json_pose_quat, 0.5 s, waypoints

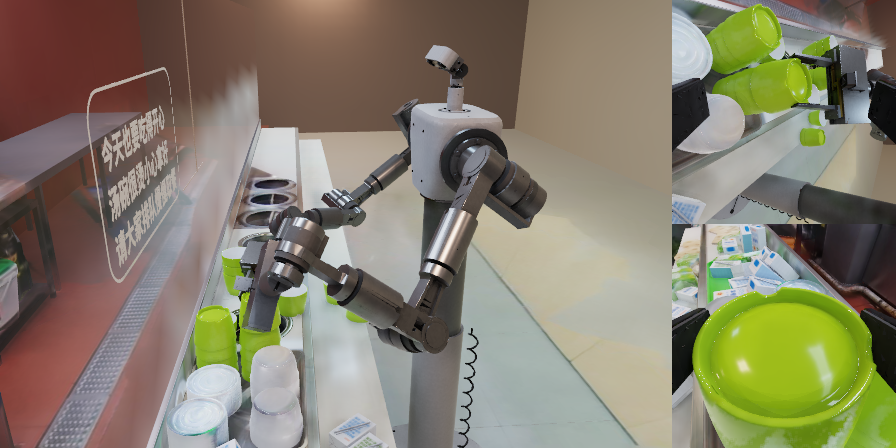R 559 256 343, 32 87 -39, 94 -34 0, 83. L 554 451 454, 21 -83 -52, -26 -56 79, 94. Camera 486 1497 989, -9 -93 -34, -99 10 0
{"right": {"position": [0.559, 0.256, 0.343], "rotation": [0.319, -0.683, -0.476, -0.453], "gripper": 0.083}, "left": {"position": [0.554, 0.451, 0.454], "rotation": [0.464, 0.869, -0.065, 0.157], "gripper": 0.094}}

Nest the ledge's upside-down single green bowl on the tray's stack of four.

{"right": {"position": [0.562, 0.255, 0.325], "rotation": [0.319, -0.681, -0.479, -0.453], "gripper": 0.094}, "left": {"position": [0.553, 0.447, 0.456]}}
